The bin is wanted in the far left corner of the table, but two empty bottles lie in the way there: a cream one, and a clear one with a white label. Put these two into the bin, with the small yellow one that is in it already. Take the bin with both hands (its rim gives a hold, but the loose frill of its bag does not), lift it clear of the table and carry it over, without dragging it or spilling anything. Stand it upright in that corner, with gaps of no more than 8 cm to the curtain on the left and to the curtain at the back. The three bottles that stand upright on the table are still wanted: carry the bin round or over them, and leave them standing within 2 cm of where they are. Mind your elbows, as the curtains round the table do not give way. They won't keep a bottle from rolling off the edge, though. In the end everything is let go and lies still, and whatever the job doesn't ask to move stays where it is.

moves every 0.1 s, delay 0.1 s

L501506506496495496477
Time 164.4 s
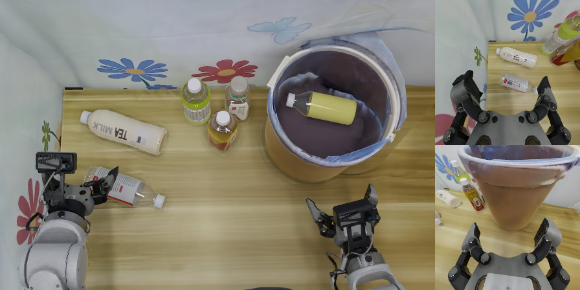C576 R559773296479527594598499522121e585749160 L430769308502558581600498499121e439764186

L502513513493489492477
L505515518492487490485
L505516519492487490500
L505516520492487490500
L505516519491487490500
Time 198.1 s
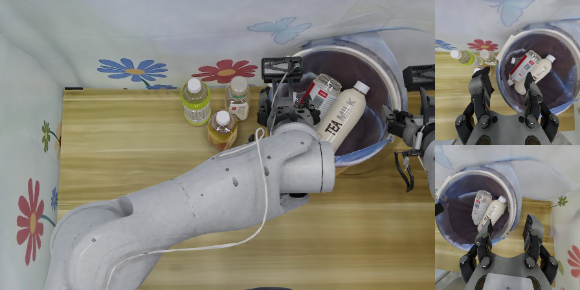C576 R584741331493573568600504507069e636691224 L529744334502574568600493505068e462669257

R498503510499503497500 L494497501501497500500
R498502509500503497500 L495499500500497500500
R498502508500503498500 L495499500e508488494
R498502505 L495498501500498500500e510486492
R499502505500502499500 L494497502501497502500
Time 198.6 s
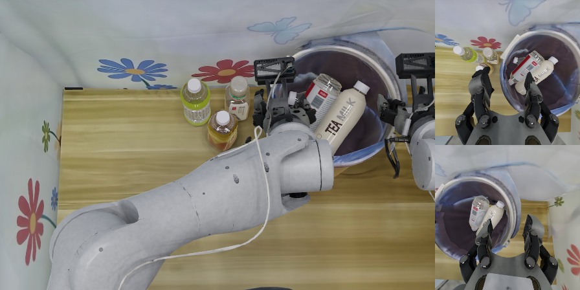C576 R583742334498574568600501502069e633683231 L527744334500574567599492508068e463666256

R498502506500503498500 L495498500501497501500
R497501507500502498500 L496499500
R498501504 L498500499e506492495
Le507492494
L498498501
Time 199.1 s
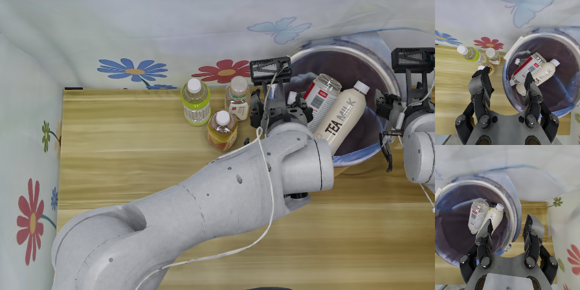C576 R583743336501574568600499500069e631680234 L526743335498573568599492511068e465664254

hold
hold
hold
R501515500500500500487 L501516499499500500488
R501530500500501500487 L501531499499500500488
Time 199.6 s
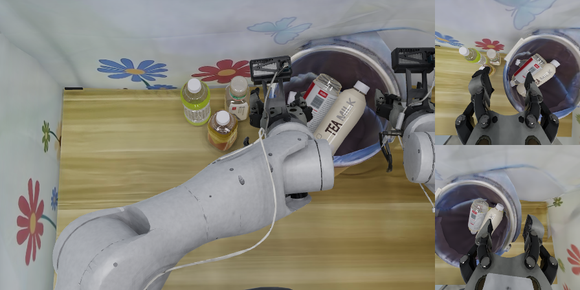C576 R583744337501573569600499500065e631681234 L526745335498573568599492511064e466664254

R501529497498501500492 L500528499500500500492
R501523497 L500520500
R500519500 L500518501e508507500
R500519499 L500518500e509506499
R500515499 L498512501
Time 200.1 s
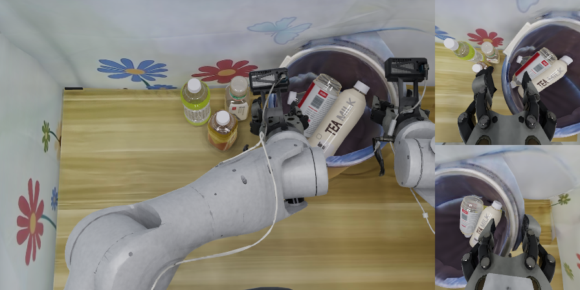C576 R583756336502574567600499498057e631683237 L526757334498574568599492511056e468669256

R499508499500499500460 L499505502500499500460
R499504499500499500460 L500503501500500500460
R500501500500500500460 L500501501500500500460
R500501500500500500475 L500501500500500500476
R500501500500500500489 L500501500500500500490
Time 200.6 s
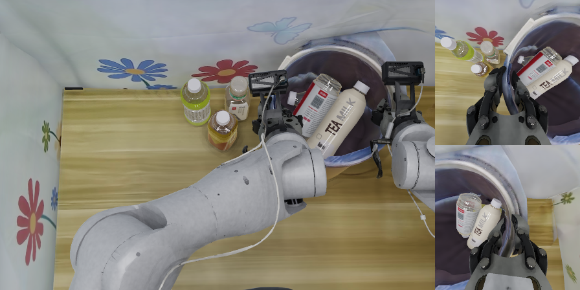C576 R583758336502574567600499499006e630684237 L526758335498573568599493511007e470670256

R499500499500500500495 L501500500500500500493
R500500499500499500495 L501501500500500500493
R500500500500499500495 L501501500500500500493
R499492500 L501492500
R499483499 L500483500
R499474500 L500473501
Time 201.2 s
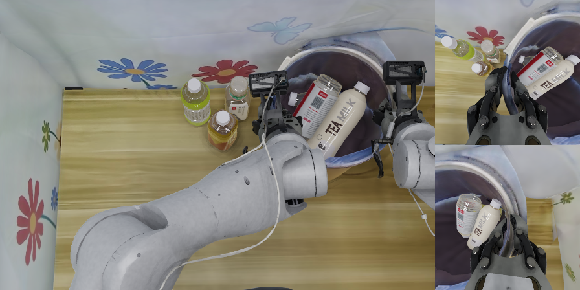C576 R583755336501574567600499499006e631683237 L526757334497574567599493511007e469669255

R499470501e501489494 L500468503
R499480502e500491496 L501478504
R499491502 L500489503
L500496502
L500496502
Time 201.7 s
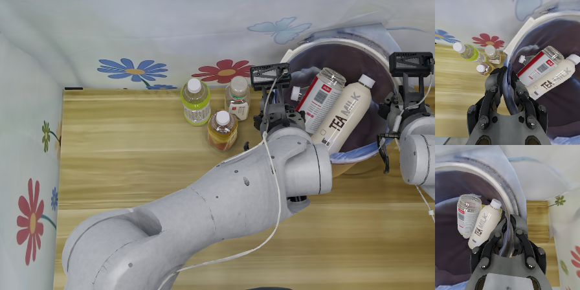C576 R583747336501574567600499499006e631680234 L526749333497574567599493511007e467662253

L501496502
L501496502
L501496502
L501496502
L501496502
L501497502
L501497502
L500497502
R498491496 L499488498
R496481494 L497478495
R491476487500498501496 L492473487501498499494
R488477482 L489474479501497499494
R485481478500497501496 L486478475501497500494e494467481
R483484478500496500496 L485481474501497500494e499465476
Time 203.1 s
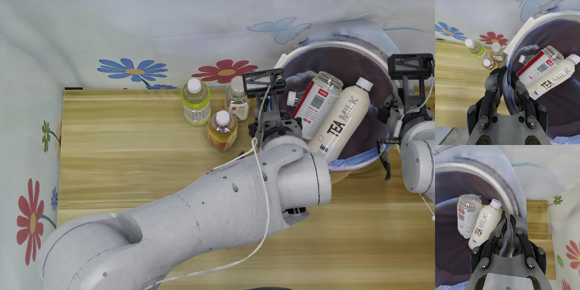C576 R579738330499574567600499502006e632680231 L521740325496575566599492515007e463655249

R481487477500496500496 L482483474502497501494
R480489477500496501496 L481485473502496501494
R480491477500496501496 L482487474502496501494
R479492478500496501496 L481488474502496501494e499474473
R477493478500495500496 L479489473501496500494e501473470
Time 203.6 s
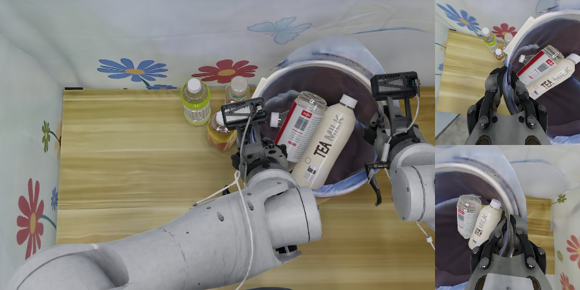C576 R569732320495574567600499509005e633679228 L512734310491575566597492522007e460642239

R477493478500495500496 L479488475502496501494
R476494480500495500496 L478489476502495501494
R474495481499494500496e494485502 L476490475502495501494
R473496481499494500496e493483504 L476492475502495500494
R472496484500493500496 L475493477502494500494e497484473
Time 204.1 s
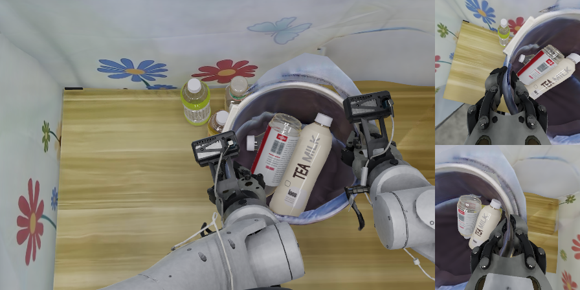C576 R556729311488574566598499518005e631675229 L501731296485574565595493531007e458632227

R469498486500493500496 L473493477501493501494e499485471
R468499486500493500496 L472493478501493501494
R466500489500492499496 L471496480502493500494
R464502492500491499496e479476517 L469498482502492500494
R464503493499491500496e477476517 L469498483501492501494
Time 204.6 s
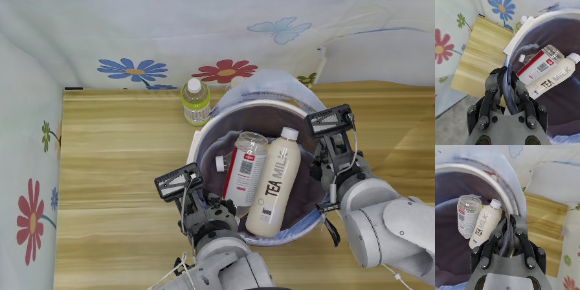C576 R540728306479573565595500531005e625668236 L487730284476574563590493543007e455626216

R465505496499492499496 L470500487501492501494
R463506499500492499496 L469502490501492501494e499495485
R463508500500492499496 L469503491501492501494e499496486
R464510501499493499496 L469505494501493500494
R478508501499496500496e479489512 L481503498501496500494e492500502
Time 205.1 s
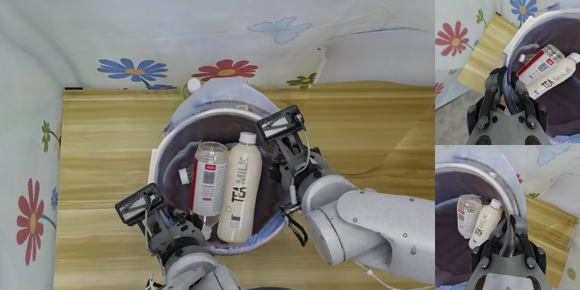C576 R522730307471573562590499543005e614660246 L472733278468574559584493554007e453624210

R492505500e490492502 L492499501e489502508
R487506501499497499496 L488502501501497500494
R487506501499497499496e487496508 L488502501501497500494e490502508
R493505499e493498504 L493500501e488503510
R487507502499498500496 L488503502501497501494
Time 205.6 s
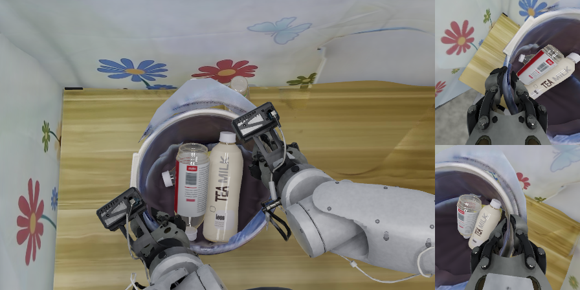C576 R516732308468573560588499547006e606657251 L467734278466574558582493557007e448625214

R488507502e488498508 L489503502e490503510
R494505499e493498504 L493501501e487504510
R486507502499497499496 L487503502501497500494
R474511507499495500496 L478508503501495500494
R467514510499495500496 L472511505501494501494
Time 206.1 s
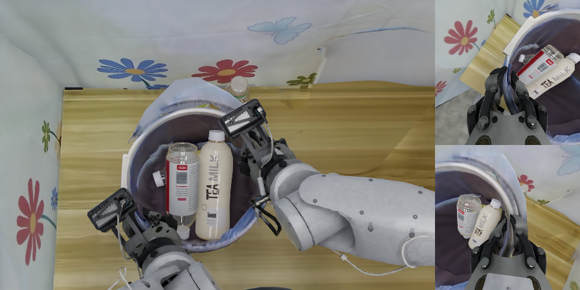C576 R509734311465573558586499552006e600657255 L462736278463574556579493561007e444626218

R468515511499495499496 L472510507500495501494
R468514512500495499496e466500516 L472510508500495501494
R469513513500495499496e467502514 L473510509500495500494
R469513513499495499496 L473510509500495500494
R469511515499496500496 L473508511501495500494
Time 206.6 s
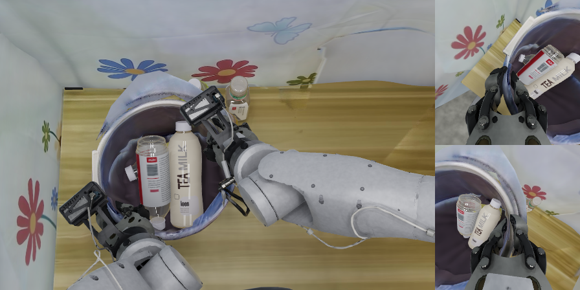C576 R492740320460573555580499559006e584659264 L448742283458574553573493568007e439629223

R469511516500496500496 L473507512501495500494
R469509517500496499496 L472506513500495500494
R468507517499497499496 L472504514500495500494
R469506517500497499496 L472503514500496500494
R468504517500497500496 L472502514500496500494
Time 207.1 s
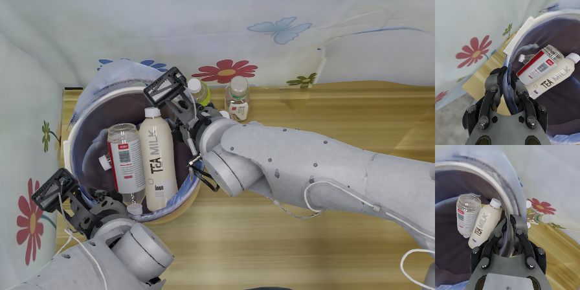C576 R478743328457574552577499564006e571663269 L436744289455574550569493572007e433632226

R468503518500496500496 L471500515500495500494
R469502518500497500496 L472499515501495500494
R469502518500497500496 L472500515501496500494
R468503517500497499496 L471500515500496500494
R468503518500497499496 L471500515500496500494
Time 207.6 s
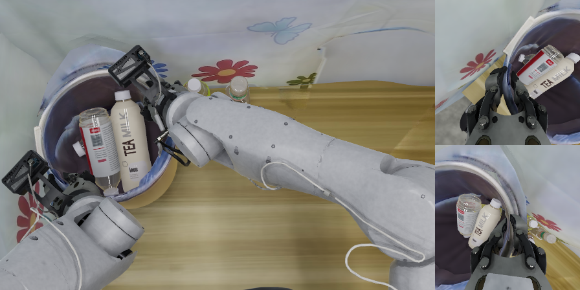C576 R463743338454574549573499569006e556669271 L424745296452574547564493576007e427634228

R468506518500497500496 L471504515501496501494
R468510518500497500496 L471508516501496501494
R472512515 L474509514500496500494
R478515511500499500496 L479512510
R484518507499498500496 L484514507
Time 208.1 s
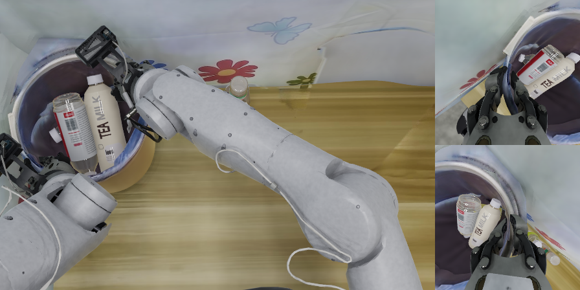C576 R449746347452573548570499572006e541680271 L412748304450574545560492579007e423638231

R491515503 L490511504
R495514502 L494510503
R498514502 L495511503
R498513501 L496510502500499501494
R499511501 L497507502
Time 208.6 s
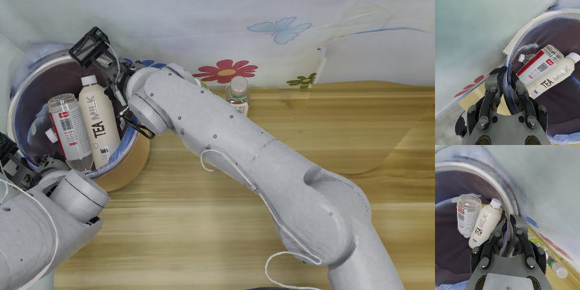C576 R447753348451574546568500573006e536687270 L410754304450575544559493580007e421642235

R500509501 L497506503
R500509500 L497506502
R500506500 L497503502
R500505500 L497503502
R500506500 L497504503
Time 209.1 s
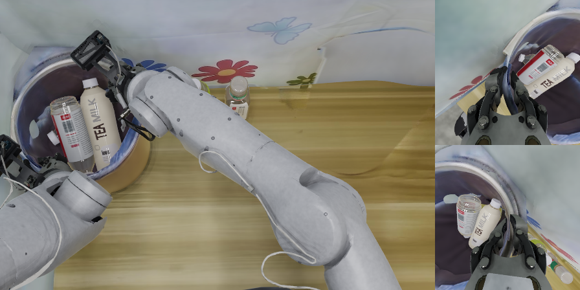C576 R447756349451574546569500573006e535690270 L410758305450575544559493580007e422644237

R500506500 L497504502
R500505500500500500540 L496502502501500501539
R499504499500500500540 L497502501501500501539
R499503499500500500531 L497503497499499501530
R501500501500501500512 L498503496499499500510
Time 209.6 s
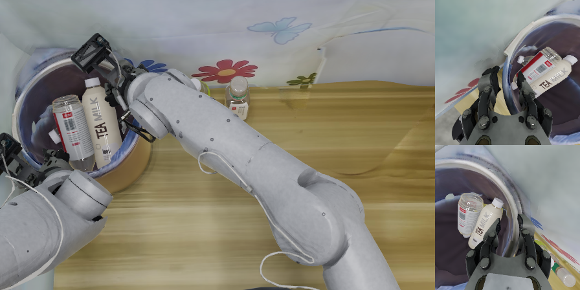C576 R446758348451574546568499573043e535691270 L409758306449573545559492580044e422645238

R501500502 L498502497
R501500502 L499502497
R501500502 L499503497
R502500502 L498503497
R502500502 L498503497
R502500502 L499503497
R502500502 L499503497
R502500503 L498503497
R502499503 L498502497
R502499502 L499502497
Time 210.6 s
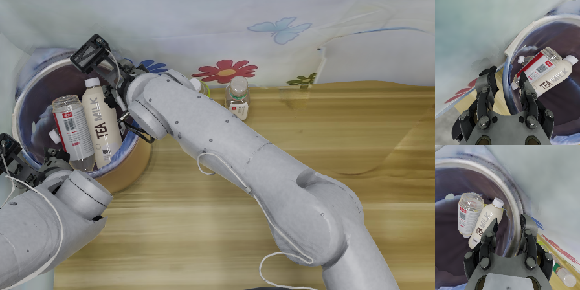C576 R446758348451574546568499573045e534691270 L409758306449573545559492580044e422645238

L498503497
R501500502 L498503497
R501499503 L499502497
R501499502 L499502497
L498503497
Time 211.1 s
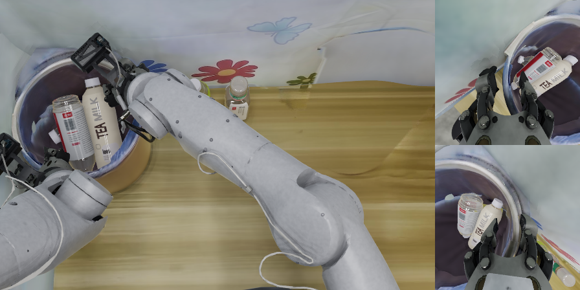C576 R446758348451574546568499573045e535690270 L409758306449573545559492580044e422644238

L498503497
L499503497
L499502497
L498502497
L498503497
L499503497
L499503497
L498502497
R501492501 L498494497
R501484500 L499486497
R501471500 L501475496
R501464498 L502469495
R503458495 L507463496499499501500
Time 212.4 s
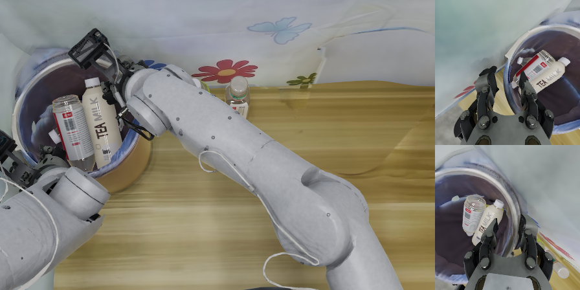C576 R447747347452575546569500573045e537683270 L410746305448573544559493580044e423639232

R506457491 L510462494499499502500
R507465490 L513470495500499502500
R506473491e518482502 L512478495
R504486494e512493503 L506490496
R501494497 L501497498e510496499
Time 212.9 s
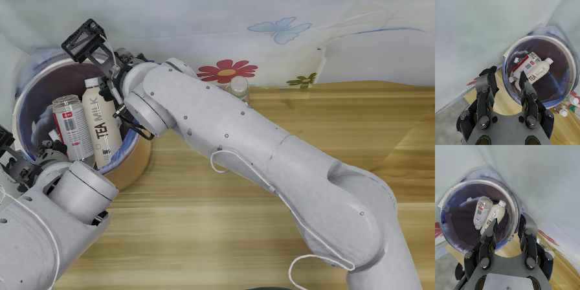C576 R449734343452574546569499573045e542675270 L414734304447572545558493581044e426633225

L499503496e509498501
L498503496
L499504496
L499504496
L499504496
L499504497
L499503497
L499503497
L499503497
L499503497
L499503497
L499503497
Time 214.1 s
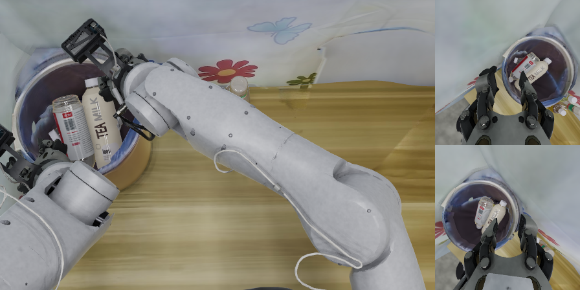C576 R449734343452574546569499573045e543674270 L414734304446572544558493581044e428632224

L500502498
L500502498
L500502499
hold
hold
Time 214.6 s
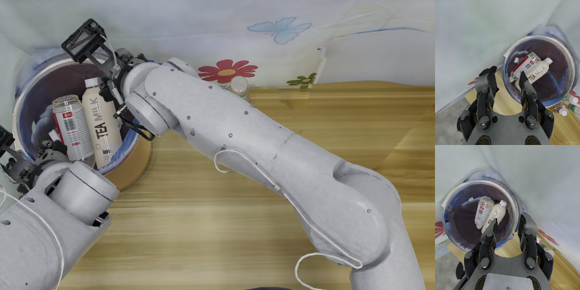C576 R449734343452574546569499573045e543674270 L414734304446572544558494581044e428632224

hold
hold
hold
hold
hold
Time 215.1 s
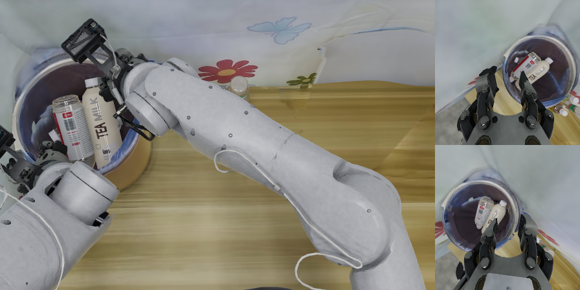C576 R449734343452574546569499573045e543674270 L414735304446572544558494581044e428632224

hold
hold
hold
hold
hold
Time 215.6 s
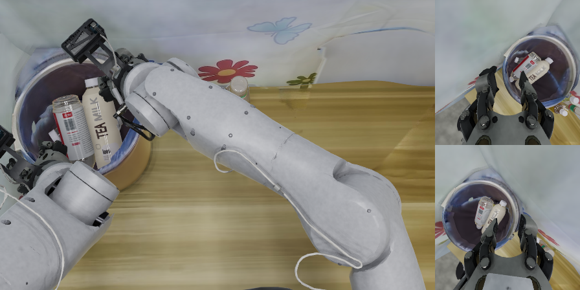C576 R449734343452574546569499573045e543674270 L414735304446572544558494581044e428632224

done
